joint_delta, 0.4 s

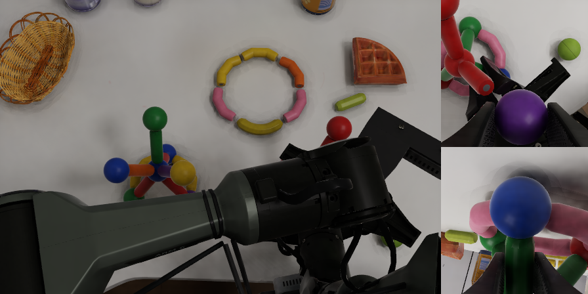R joints 78 112 -25 -90 52 -25, 209 -125 52, 77 -5 -63, -11 97 -20, 17. L joints -75 118 -105 11 65 -41, 169 -142 195, 22 -22 -95, -61 -79 4, 33. Camera -2 4 805, 36 1 -93, 2 -100 -1

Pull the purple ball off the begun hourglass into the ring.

R500500500500500500488 L521491505492505520489
